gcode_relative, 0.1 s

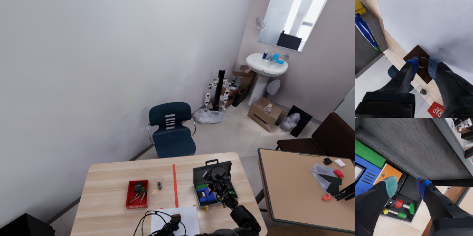R 403 -241 149, 65 -1 -76, 57 -66 49, 30. L 212 19 25, 55 -47 -69, -24 70 -67, 15. Camera -103 26 1256, 70 -5 -71, -8 -100 -1

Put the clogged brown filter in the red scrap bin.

T1 G91 G1 X8.7 Y-1.0 Z12.7 A-5.0 B-1.7 C6.0 S28.8
T2 G91 G1 X-1.0 Y0.2 Z6.2 A0.2 B0.1 C0.2 S1.6
